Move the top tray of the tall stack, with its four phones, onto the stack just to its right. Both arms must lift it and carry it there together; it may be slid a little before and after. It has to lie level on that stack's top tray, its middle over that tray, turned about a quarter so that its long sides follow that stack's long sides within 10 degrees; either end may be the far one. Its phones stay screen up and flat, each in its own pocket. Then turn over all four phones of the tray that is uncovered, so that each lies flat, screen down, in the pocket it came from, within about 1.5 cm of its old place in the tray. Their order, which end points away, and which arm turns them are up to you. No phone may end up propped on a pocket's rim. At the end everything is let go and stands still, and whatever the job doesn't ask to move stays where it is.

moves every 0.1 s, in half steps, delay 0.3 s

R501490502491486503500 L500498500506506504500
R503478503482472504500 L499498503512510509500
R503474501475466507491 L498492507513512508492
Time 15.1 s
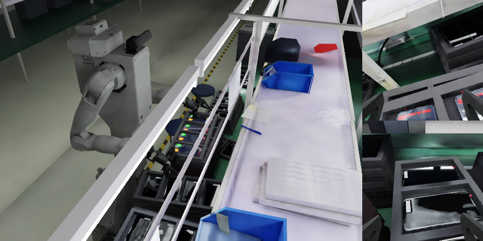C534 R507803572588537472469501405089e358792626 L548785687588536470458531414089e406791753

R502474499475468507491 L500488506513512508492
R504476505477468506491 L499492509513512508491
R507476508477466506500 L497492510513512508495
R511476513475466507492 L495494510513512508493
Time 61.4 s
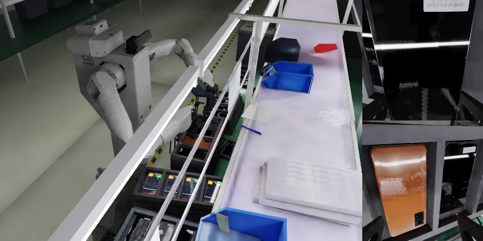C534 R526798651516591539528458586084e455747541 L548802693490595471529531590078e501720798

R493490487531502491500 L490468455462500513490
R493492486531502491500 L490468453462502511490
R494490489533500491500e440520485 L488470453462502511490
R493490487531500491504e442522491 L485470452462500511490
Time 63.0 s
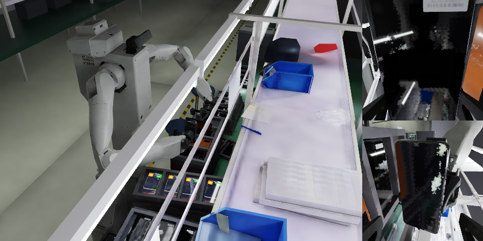C534 R525783646533516593505401515086e421758532 L535787658467520408505598520078e502732793

R496502501508500497500 L506466475484500502490
R499494503509500497500 L507468478484498503490
R500496500508500497500 L504474482486500503490
R502502506 L502480487491500503490
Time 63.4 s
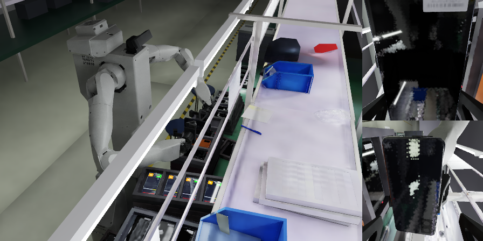C534 R525782645534506594502400505086e419759532 L533785654466509406501600509078e503734791

R502502512 L504482492494500500490
R504500518 L507482495e509488497
R503500514 L509480495e511486496
R503502508 L511476494
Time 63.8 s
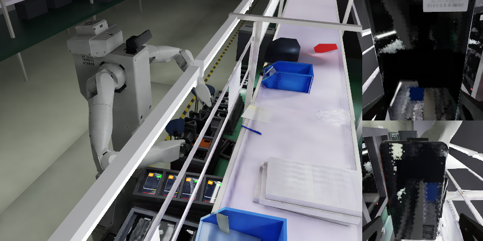C534 R525781646534501594500400501086e419760533 L533784652466503406500600504078e504735789

L516468492494498500490
L507480495
hold
hold
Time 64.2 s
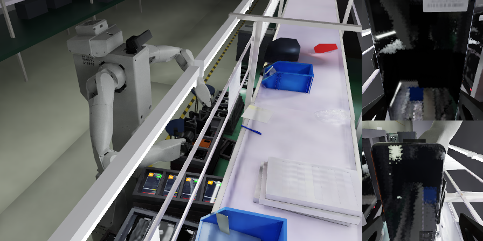C534 R526781648534501594500400501086e420761534 L533783652467502406500600502078e505734789

hold
L502496499
hold
hold
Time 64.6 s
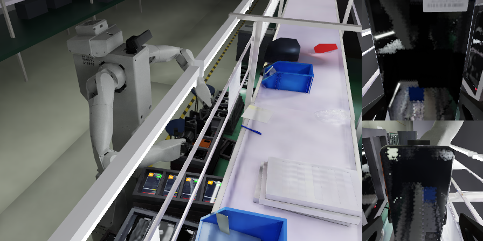C534 R526781648534501594500400501086e420761534 L533782651467501406499600502078e505734789

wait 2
R499502509501500504500
R500504517
R502500523
R502500525
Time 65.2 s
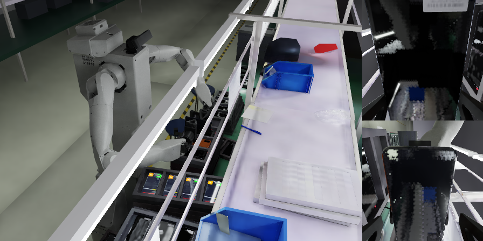C534 R526781648534501594500400501086e421761535 L534782651467501406499600501077e505734789

R505500520
R505500515
R505500513
R505500515
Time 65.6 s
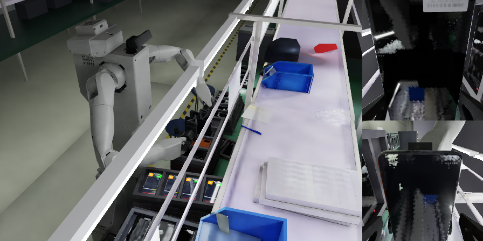C534 R527781652534501594501400501086e422763536 L534782651467501406499600501077e505734789

R504500511
R501500510
R501500508
R501500504503500501478
